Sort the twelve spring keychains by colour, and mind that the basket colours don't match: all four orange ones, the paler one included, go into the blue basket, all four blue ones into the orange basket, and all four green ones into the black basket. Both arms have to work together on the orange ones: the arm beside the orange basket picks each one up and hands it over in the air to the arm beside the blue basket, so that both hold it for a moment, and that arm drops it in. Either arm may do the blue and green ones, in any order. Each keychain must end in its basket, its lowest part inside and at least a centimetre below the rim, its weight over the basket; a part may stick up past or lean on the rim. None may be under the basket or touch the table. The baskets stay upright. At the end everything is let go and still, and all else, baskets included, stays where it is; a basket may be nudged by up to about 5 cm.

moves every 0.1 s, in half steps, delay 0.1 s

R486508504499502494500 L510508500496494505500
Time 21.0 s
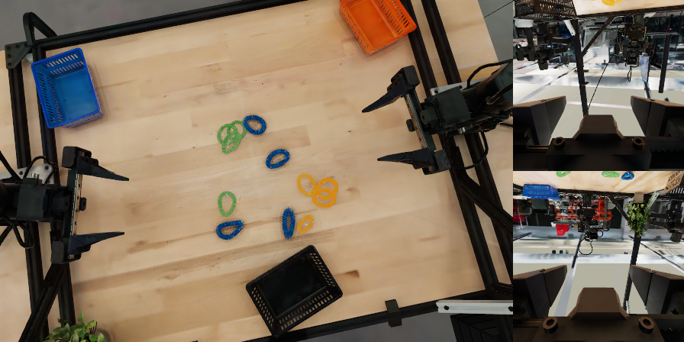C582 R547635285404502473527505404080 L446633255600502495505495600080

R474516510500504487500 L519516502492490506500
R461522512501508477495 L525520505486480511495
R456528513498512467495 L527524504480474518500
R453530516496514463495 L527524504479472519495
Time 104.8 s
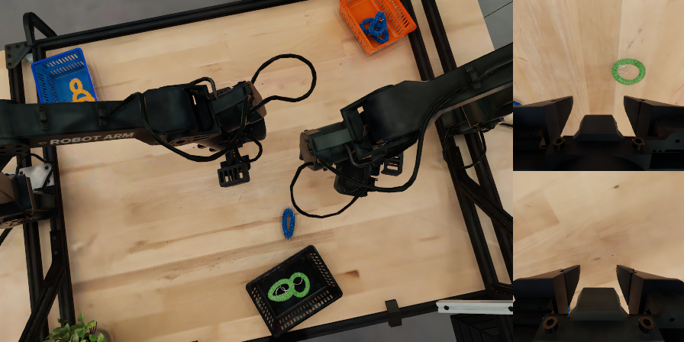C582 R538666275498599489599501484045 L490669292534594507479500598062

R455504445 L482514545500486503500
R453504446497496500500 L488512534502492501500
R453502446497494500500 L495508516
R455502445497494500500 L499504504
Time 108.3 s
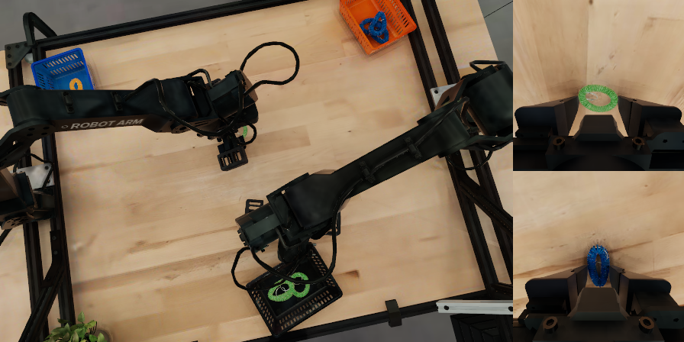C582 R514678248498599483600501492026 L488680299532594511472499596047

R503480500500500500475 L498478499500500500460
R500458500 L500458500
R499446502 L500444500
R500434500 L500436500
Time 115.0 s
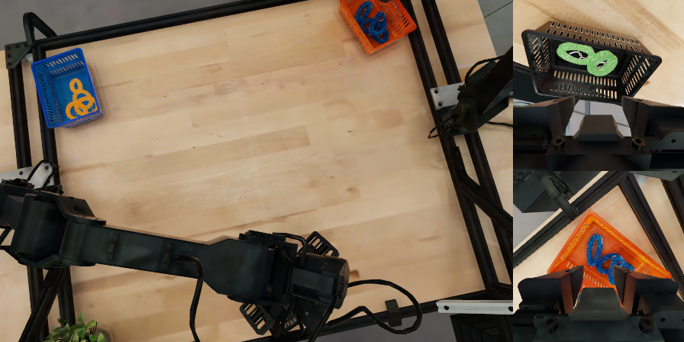C582 R563660370500600501591500459035 L518659217534587465572499569057

R496490499
R494490501
R496490499
R496490499
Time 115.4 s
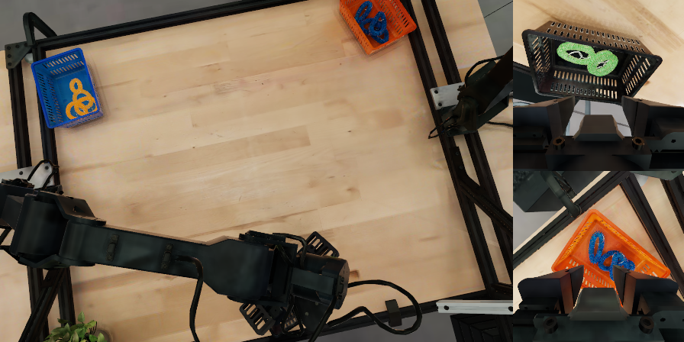C582 R562658370500600501591501459035 L518659217534587465572499569057

R498494499
hold
hold
hold
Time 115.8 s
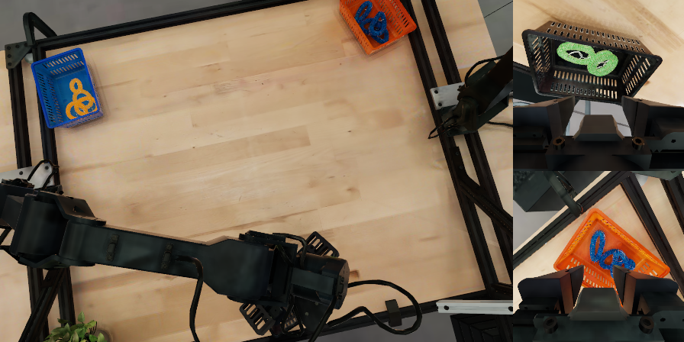C582 R562657370500600501591501459035 L518659217534587465572499569057

hold
hold
hold
hold
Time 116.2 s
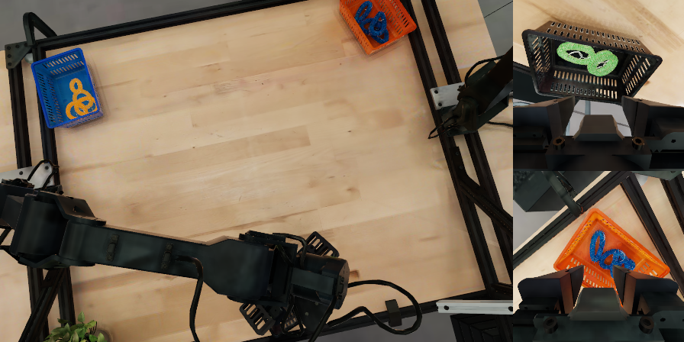C582 R562657370500600501591501459035 L518659217534587465572499569057

hold
hold
hold
hold
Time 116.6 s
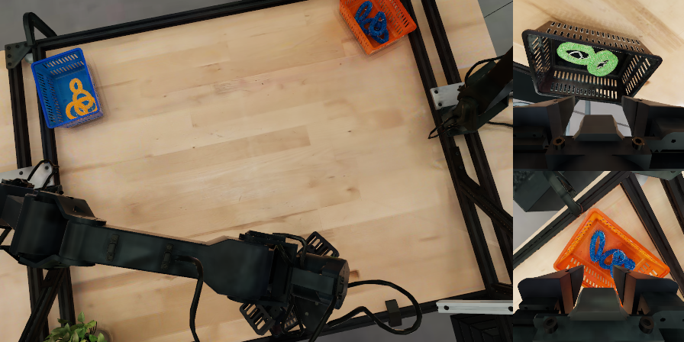C582 R562657369500600501591501459035 L518659217534587465572499569057

hold
hold
hold
hold
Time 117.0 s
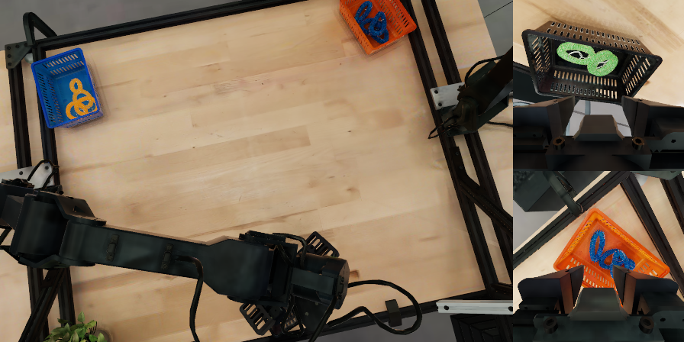C582 R562657369500600501591501459035 L518659217534587465572499569057

done
